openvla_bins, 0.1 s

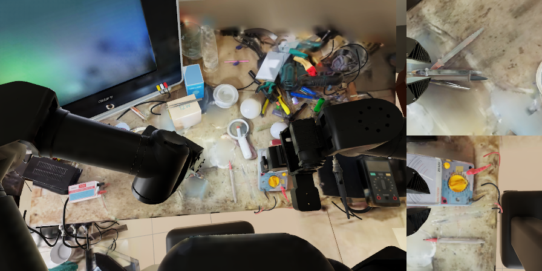R 200 95 641, 0 33 94, -99 9 -4, 19. L -46 111 707, 3 35 94, 53 -80 28, 19. Camera 777, 0 -33 -94

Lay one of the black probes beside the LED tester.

128 128 128 128 128 128 53 128 129 129 128 128 128 52
